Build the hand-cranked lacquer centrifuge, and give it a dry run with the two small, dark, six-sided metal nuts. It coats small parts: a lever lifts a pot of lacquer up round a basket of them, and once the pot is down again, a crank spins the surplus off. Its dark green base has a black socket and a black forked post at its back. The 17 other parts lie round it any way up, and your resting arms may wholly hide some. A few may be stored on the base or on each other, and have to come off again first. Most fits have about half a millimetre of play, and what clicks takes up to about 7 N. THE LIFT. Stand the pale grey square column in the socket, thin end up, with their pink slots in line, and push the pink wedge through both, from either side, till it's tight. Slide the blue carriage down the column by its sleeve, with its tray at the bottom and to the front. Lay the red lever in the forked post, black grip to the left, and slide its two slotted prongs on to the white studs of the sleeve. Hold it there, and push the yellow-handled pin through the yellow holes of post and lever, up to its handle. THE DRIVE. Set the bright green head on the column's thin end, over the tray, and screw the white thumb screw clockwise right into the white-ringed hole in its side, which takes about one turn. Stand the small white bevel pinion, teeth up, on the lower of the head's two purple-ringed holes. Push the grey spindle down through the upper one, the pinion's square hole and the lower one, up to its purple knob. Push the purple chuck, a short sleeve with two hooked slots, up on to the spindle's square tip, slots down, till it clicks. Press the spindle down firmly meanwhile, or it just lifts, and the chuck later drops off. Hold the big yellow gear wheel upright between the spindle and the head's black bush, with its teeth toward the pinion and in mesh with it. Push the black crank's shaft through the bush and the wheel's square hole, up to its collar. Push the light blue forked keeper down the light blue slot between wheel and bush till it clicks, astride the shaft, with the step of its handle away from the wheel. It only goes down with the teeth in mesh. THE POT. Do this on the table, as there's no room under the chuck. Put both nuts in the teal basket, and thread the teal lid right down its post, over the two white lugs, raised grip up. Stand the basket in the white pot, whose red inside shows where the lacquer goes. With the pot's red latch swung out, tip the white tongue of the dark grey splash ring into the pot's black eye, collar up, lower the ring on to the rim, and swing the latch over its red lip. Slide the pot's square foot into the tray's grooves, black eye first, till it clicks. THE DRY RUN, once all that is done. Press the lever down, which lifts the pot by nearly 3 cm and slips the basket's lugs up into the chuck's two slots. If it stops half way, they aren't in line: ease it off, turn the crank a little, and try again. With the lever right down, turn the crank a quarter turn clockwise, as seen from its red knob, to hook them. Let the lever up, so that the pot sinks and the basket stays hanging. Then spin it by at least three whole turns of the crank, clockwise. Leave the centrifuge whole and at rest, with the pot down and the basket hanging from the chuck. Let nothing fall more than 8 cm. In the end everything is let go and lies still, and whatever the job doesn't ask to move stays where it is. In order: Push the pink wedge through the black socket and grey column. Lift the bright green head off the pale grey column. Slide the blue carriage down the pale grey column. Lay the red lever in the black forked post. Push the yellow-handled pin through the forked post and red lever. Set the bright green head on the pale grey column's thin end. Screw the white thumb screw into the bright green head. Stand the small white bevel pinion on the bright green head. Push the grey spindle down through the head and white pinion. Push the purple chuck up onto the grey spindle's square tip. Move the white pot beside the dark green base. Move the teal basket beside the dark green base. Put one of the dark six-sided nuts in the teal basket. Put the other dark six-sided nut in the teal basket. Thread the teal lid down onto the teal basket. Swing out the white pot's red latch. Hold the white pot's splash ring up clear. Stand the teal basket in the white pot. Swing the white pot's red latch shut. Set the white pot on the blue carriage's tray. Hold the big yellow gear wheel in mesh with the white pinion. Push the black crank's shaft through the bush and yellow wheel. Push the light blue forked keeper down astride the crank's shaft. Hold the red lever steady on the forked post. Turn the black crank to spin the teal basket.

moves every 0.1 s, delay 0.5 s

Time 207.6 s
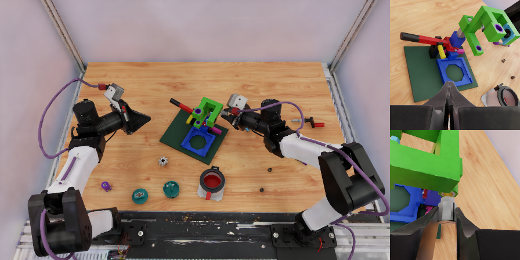C559 R521694387417524551548481586021 L461681375579518559560459432000

R499499497449499525490
R499500497449499525490
R499500498449499525490
R499500498449499526490
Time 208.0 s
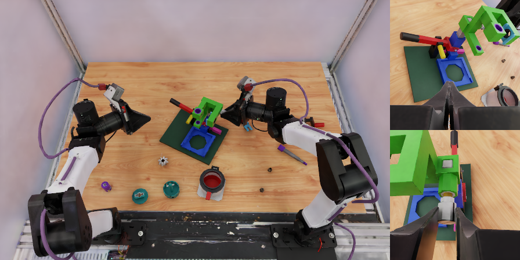C559 R521694387411522539545532583021 L461681375579518559560459432000

R499500498448499526490
R499500499448499526490
R499500499448499526490
R501500498448499526490
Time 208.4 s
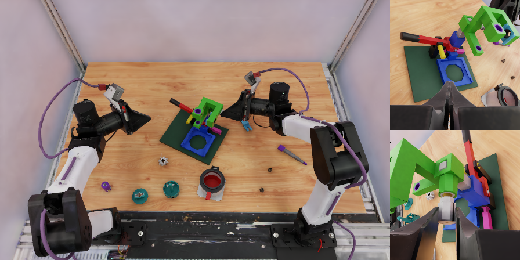C559 R521695388406515530531575558021 L461681375579518559560459432000

R502500496448498526490
R502499497460499519490
R502499497473499512490
R501498498484500506490
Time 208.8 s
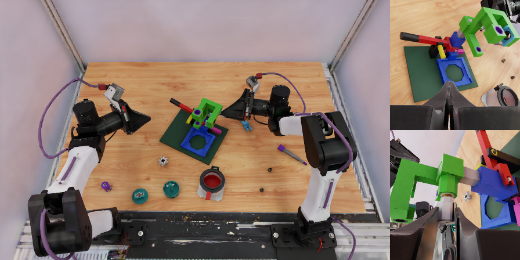C559 R520695388403505524511597524021 L461681375579518559560459432000

R501498499491501503490
R501499499495501501490
R501499500497501501490
hold
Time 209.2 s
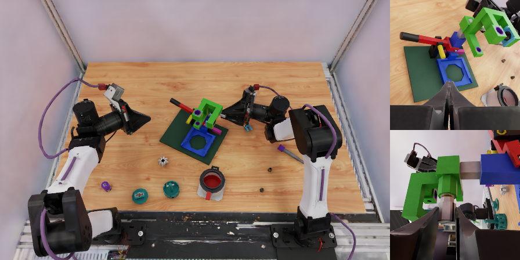C559 R520696387403494523491599486021 L461681375579518559560459432000

hold
hold
hold
R500500500500500499530
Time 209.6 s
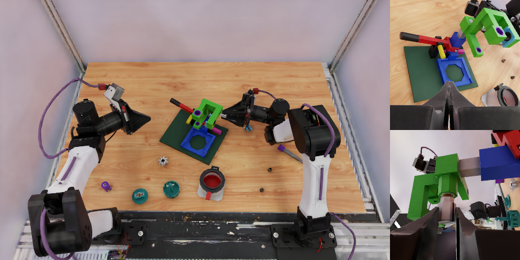C559 R521695387403494523489597479021 L461681375579518559560459432000

R500500500500500499530
R500500500500500500526
hold
hold
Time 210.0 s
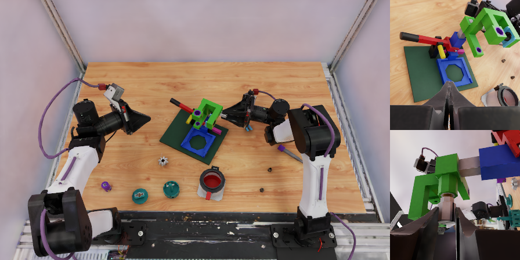C559 R521695387403494524488597478021 L461681375579518559560459432000

hold
hold
hold
hold
